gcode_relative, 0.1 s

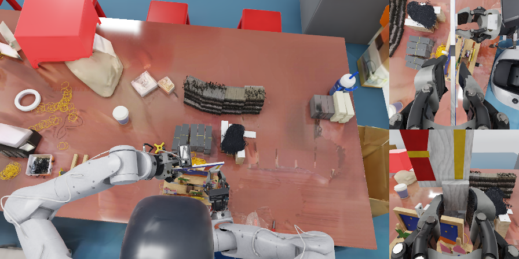R 429 -111 274, 96 22 17, 23 -97 -4, 32. L 390 6 407, 27 -63 -72, -96 -22 -17, 15. Camera 58 -50 1396, 44 2 -90, 8 -100 1

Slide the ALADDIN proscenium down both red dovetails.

T1 G91 G1 X0.0 Y0.0 Z0.0 A0.0 B0.0 C0.0 S0.0
T2 G91 G1 X0.0 Y0.0 Z0.0 A0.0 B0.0 C0.0 S0.0
